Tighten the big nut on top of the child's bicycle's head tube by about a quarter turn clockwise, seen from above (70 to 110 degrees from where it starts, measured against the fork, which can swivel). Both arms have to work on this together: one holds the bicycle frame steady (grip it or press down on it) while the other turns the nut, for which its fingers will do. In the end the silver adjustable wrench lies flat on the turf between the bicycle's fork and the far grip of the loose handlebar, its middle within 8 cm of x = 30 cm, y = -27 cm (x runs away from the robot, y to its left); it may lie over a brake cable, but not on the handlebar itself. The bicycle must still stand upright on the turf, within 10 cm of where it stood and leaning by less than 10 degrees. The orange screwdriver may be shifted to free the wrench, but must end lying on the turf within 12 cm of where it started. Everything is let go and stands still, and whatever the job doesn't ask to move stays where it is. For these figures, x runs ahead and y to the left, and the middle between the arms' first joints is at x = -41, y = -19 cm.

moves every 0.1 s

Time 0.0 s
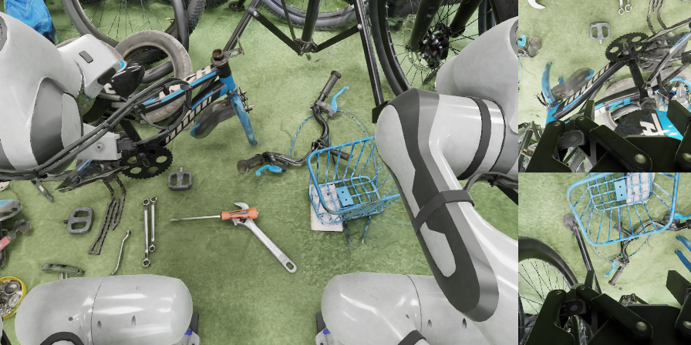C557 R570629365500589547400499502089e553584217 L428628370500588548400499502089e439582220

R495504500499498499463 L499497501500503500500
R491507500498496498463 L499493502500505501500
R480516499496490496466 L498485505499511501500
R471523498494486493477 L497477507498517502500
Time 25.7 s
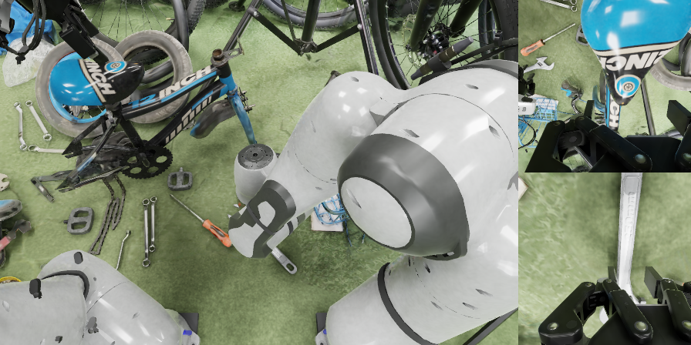C557 R497718346500600499427499431043e541560298 L418614405529594518459495591089e419559275

R498510505
R498508505
R498505505
R498504505
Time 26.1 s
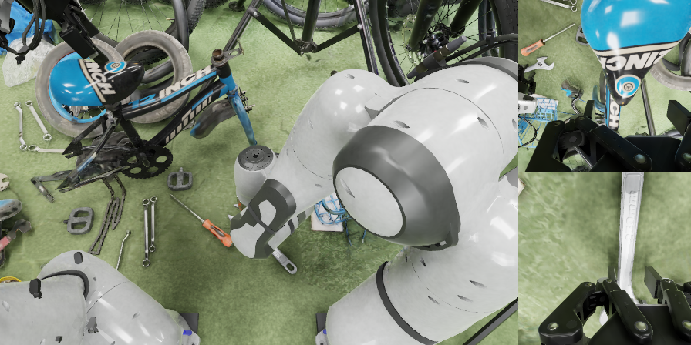C557 R497720347500600499427499432043e540561301 L418614405529594518459495591089e419559275

R498503504
R499503504
R499503503
R499503502
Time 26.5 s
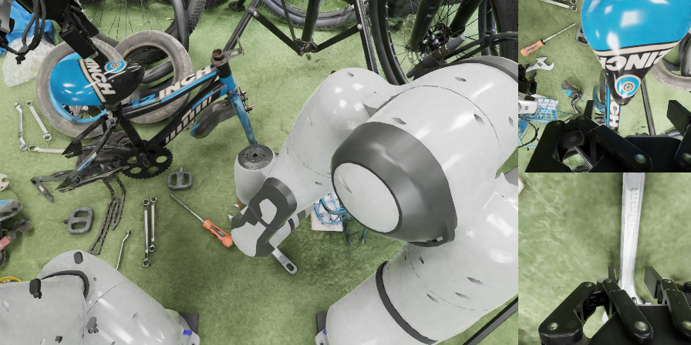C557 R497720347500600499426499433043e540561301 L418614405529594518459495591089e419559275

R498502501
hold
hold
hold
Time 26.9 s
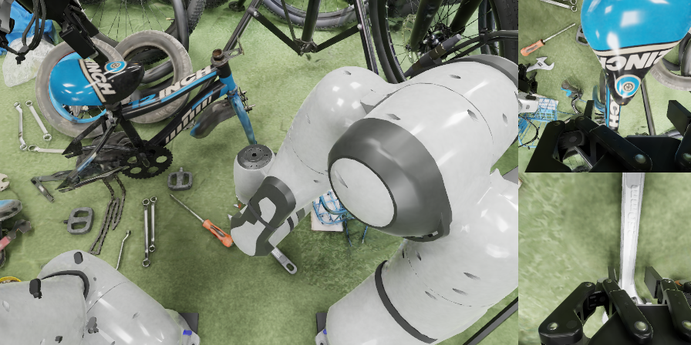C557 R497721348500600499426499433043e540561303 L418614405529594518459495591089e419559275

hold
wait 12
R502501499
R503503499501499500500
R503505499
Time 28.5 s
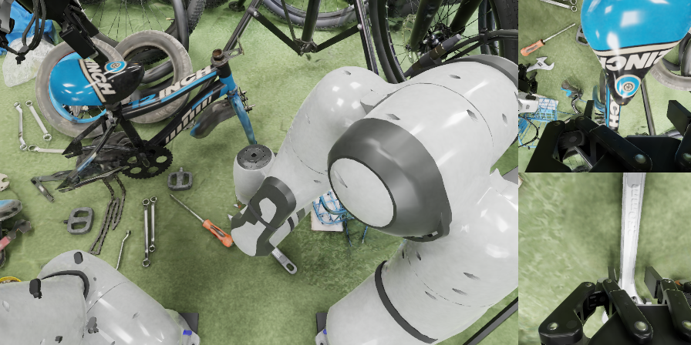C557 R497721348500600499426499433043e540561303 L418614405529594518459495591089e419559275

R503507498
R503508496
R503510495
R502510495
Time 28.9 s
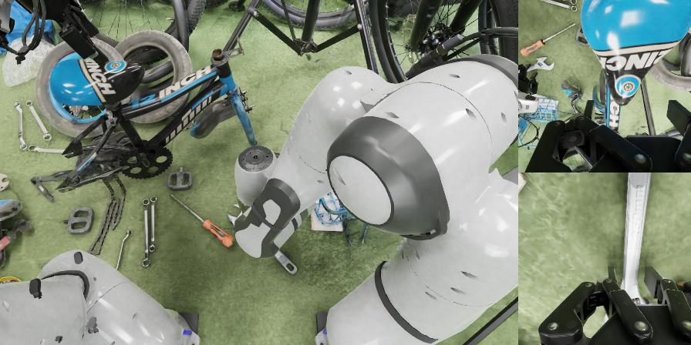C557 R498721348500600501427500432043e540562303 L418614405529594518459495591089e419559275

R501510495
R500509496
R500508496
R500508497
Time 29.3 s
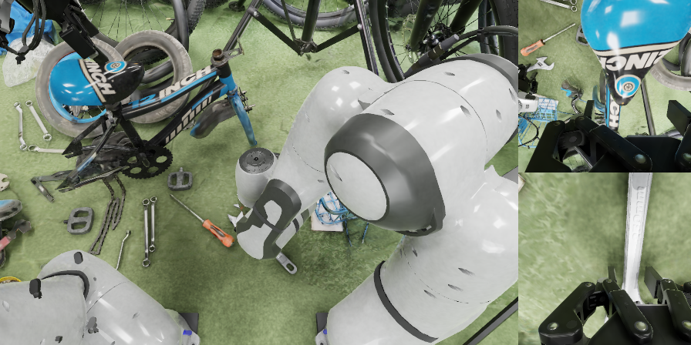C557 R498722348500600501427500432043e539562304 L418614405529594518459495591089e419559275

R500508497
R500508497
R500508497
R499509497
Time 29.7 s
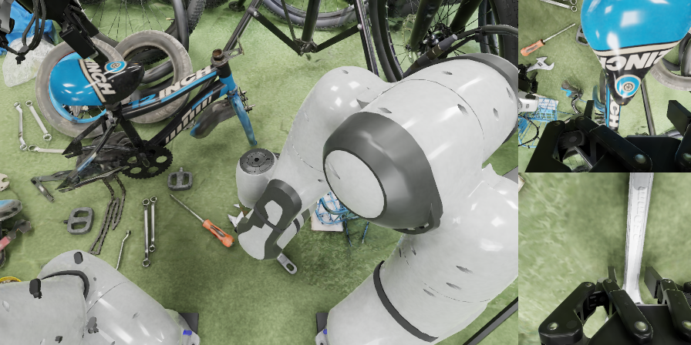C557 R498723348500600501427500432043e539562305 L418614405529594518459495591089e419559275

R499509497
R499509497
R499508497
R499508498
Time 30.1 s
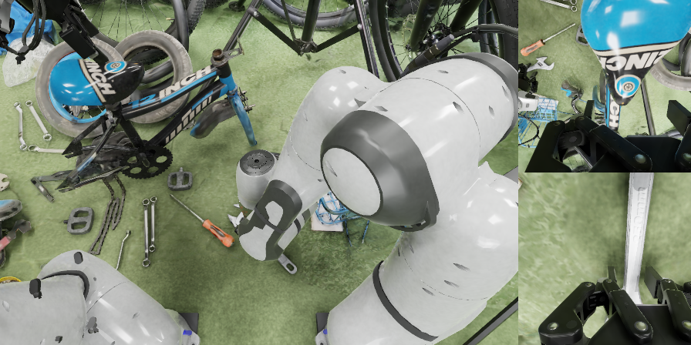C557 R498724348500600501427500432043e539563306 L418614405529594518459495591089e419559275

R499508498
R499508498
R499508499
R499507499
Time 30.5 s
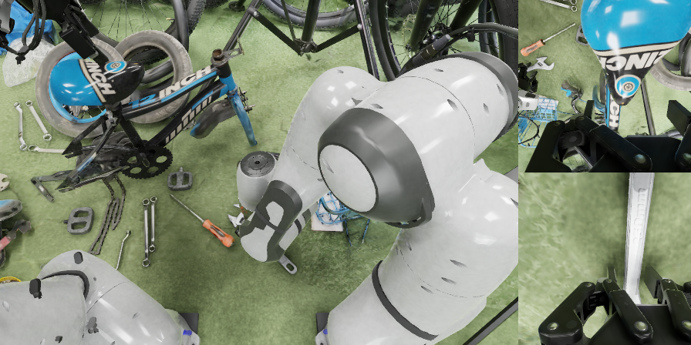C557 R498725347500600500427500432043e538563307 L418614405529594518459495591089e419559275

R499506500
R500500500
R500500500500500500500
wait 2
R499499500499501500460
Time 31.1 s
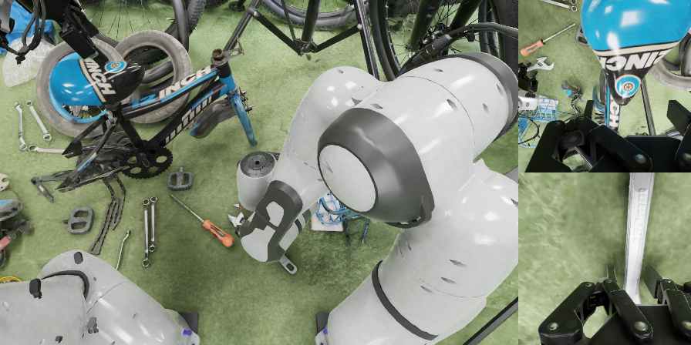C557 R498725347500600501427500432042e538563307 L418614405529594518459495591089e419559275

R498498500499501500460
R498498500499501500460
R500497499499502500471
R500497498498502500479
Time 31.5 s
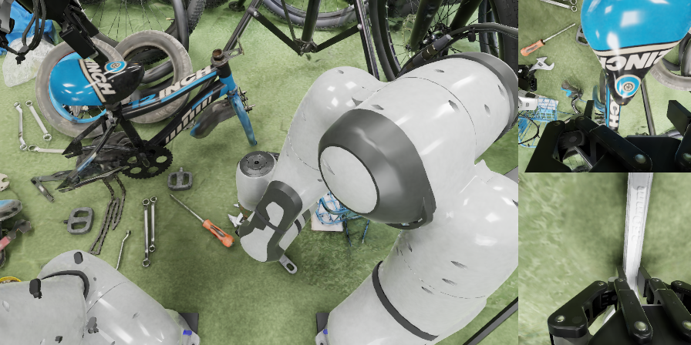C557 R498724348499600501427500432022e538563306 L418614405529594518459495591089e419559275

R500497498498501500479
R500497498499500499478
R501497499
R502497499
R502497499
R502497499
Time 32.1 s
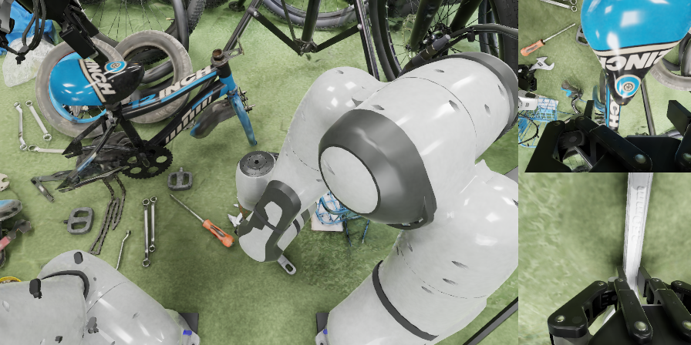C557 R497724347499600501426500433022e538563306 L418614405529594518459495591089e419559275

R502497499
R501497500
R501498501
R500498502
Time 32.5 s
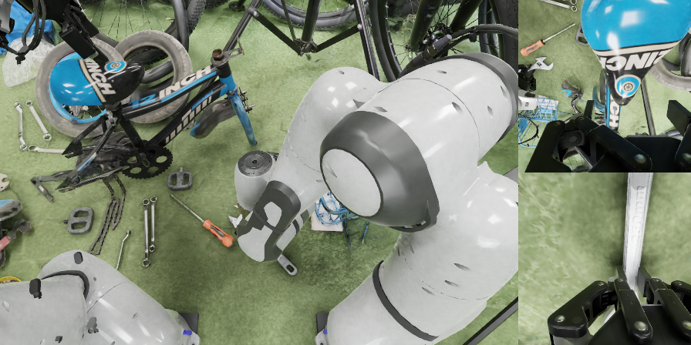C557 R498724347501600500426500433022e538563306 L418614405529594518459495591089e419559275

R500498502
R500498502
R499498502
R499499502
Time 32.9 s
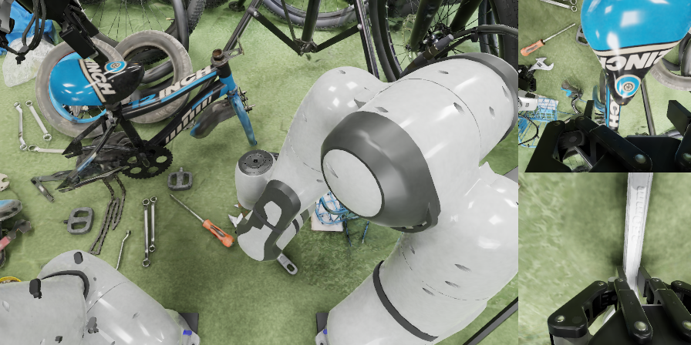C557 R498723347500600500426500432022e539562305 L418614405529594518459495591089e419559275

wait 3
R500499500
R500497500
R500493500
R500489500
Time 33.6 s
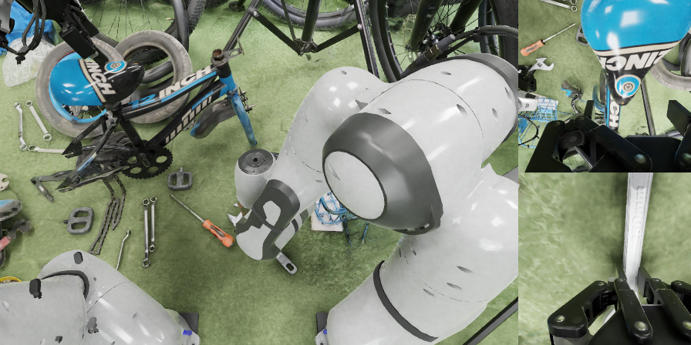C557 R498723347500600500426500433022e539562304 L418614405529594518459495591089e419559275

R501483500
R501479499
R502477499
R503476498
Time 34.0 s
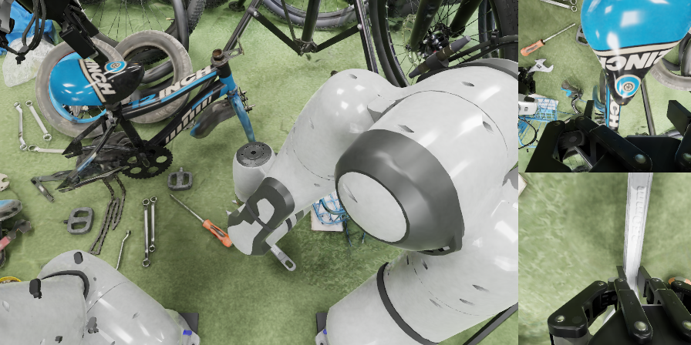C557 R497717348500600499426499433022e541560299 L418614405529594518459495591089e419559275

R504483498
R505490497
R506496497
R506500496
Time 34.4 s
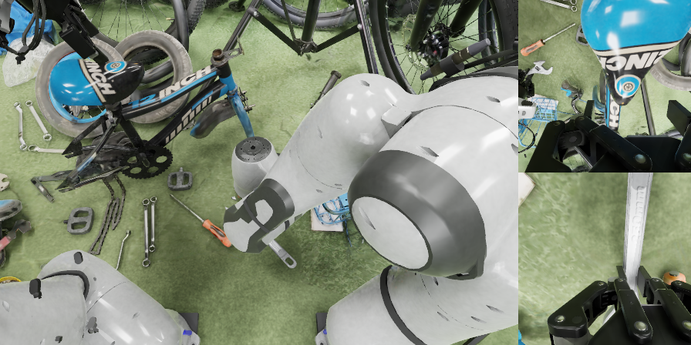C557 R497714348500600500426500432022e542559294 L418614405529594518459495591089e419559275

R505501497
R503500498
hold
hold
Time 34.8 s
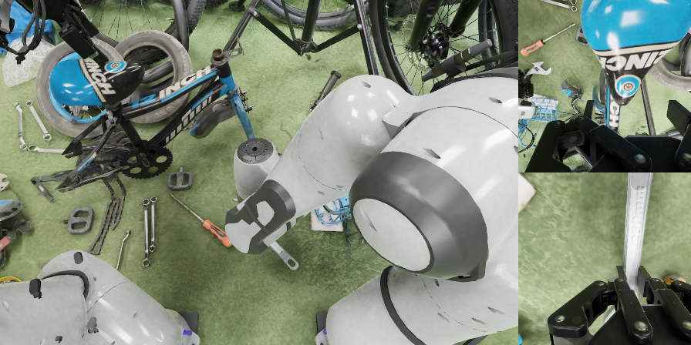C557 R498714347500600500426500432022e542558293 L418614405529594518459495591089e419559275

hold
hold
hold
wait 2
R500496500
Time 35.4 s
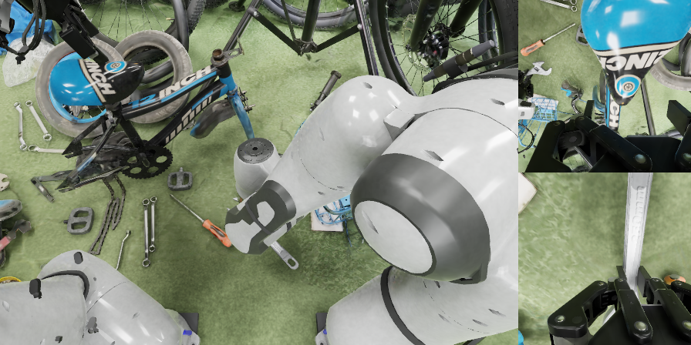C557 R498714347500600500426500432022e542558293 L418614405529594518459495591089e419559275

R500492500
R502478503500503501490
R505465505499505500490
R510448512499510501490
